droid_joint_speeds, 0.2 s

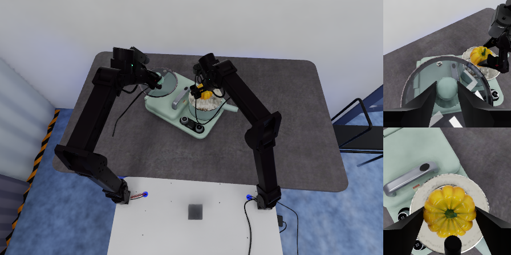R joints 31 125 128 -66 2 0, 454 -42 182, 37 20 -91, 50 -87 1, 78. L joints -10 93 100 -49 21 17, 421 153 309, 60 -48 -64, -62 -79 0, 30. Camera -124 -12 920, 46 3 -89, 3 -100 -1

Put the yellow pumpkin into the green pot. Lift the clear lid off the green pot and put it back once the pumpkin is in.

[-0.02, 0.00, -0.17, 0.14, -0.02, -0.01, 0.57, 0.00, 0.00, 0.00, 0.00, 0.00, 0.00, 1.00]
